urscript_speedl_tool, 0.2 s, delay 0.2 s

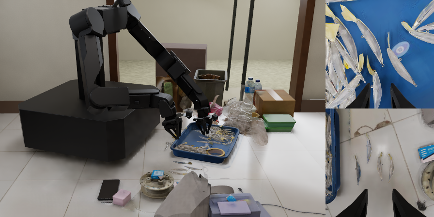R 69 699 1547, 34 94 -11, -34 1 -94, 30. L 239 830 1878, 15 96 -22, -79 -2 -62, 24. Camera 876, 0 34 94, 100 0 0

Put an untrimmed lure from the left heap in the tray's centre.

speedl(in_tool([0.000, 0.000, 0.000, 0.00, 0.00, 0.00]), a=5) # right
rq_move(177) # right
speedl(in_tool([0.002, -0.005, -0.002, 0.00, 0.00, 0.00]), a=5) # left
rq_move(190) # left
